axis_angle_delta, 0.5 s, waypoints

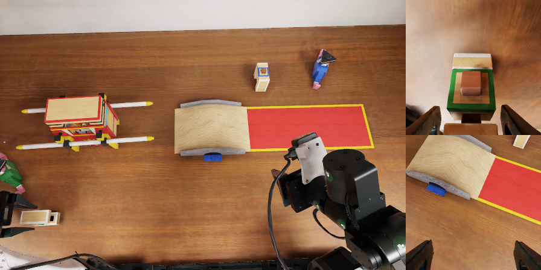R 215 -157 207, 62 26 -74, 38 -92 -1, 65. L 147 451 53, -1 -51 -86, 100 3 -3, 49. Camera 66 30 793, 36 -1 -93, -3 -100 0

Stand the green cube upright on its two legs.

right position: 0.0 0.0 0.0; rotation: -0.37 -0.58 0.72 0.1; gripper: 6.6
left position: -0.1 0.1 1.5; rotation: 0.84 -0.38 -0.39 1.8; gripper: 5.0
